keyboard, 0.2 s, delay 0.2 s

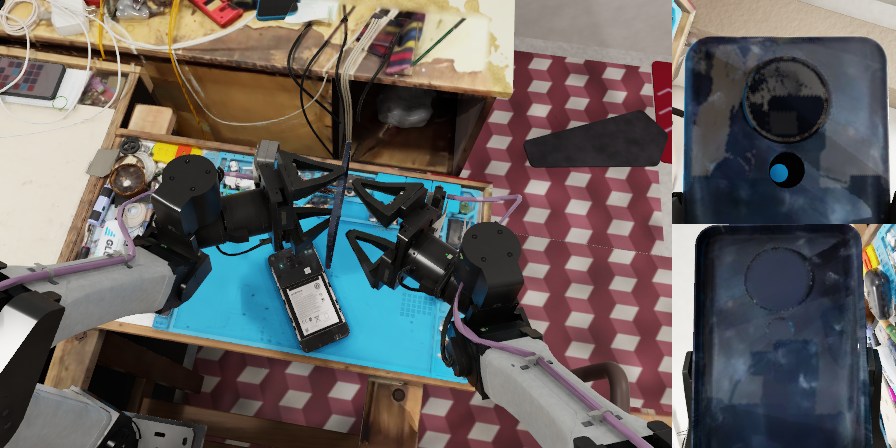R 28 605 261, -75 16 64, -6 95 -31, 90. L -4 610 290, 94 15 31, 5 -95 30, 76. Camera 798, 0 93 38, 100 0 0

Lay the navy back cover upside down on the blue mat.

R> a4 s2 q1 L> x4
